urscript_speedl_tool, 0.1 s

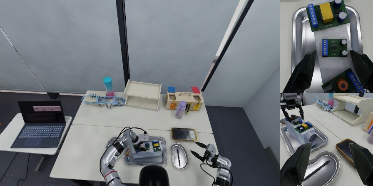R 328 860 344, -76 18 63, 64 1 77, 61. L 33 938 388, 61 79 -6, -8 -2 -100, 57. Camera 1052, 0 73 68, 100 0 0

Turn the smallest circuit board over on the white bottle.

speedl(in_tool([0.000, 0.000, 0.000, 0.00, 0.00, 0.00]), a=5) # right
rq_move(64) # right
speedl(in_tool([0.000, 0.000, 0.000, 0.05, -0.03, -0.04]), a=5) # left
rq_move(90) # left
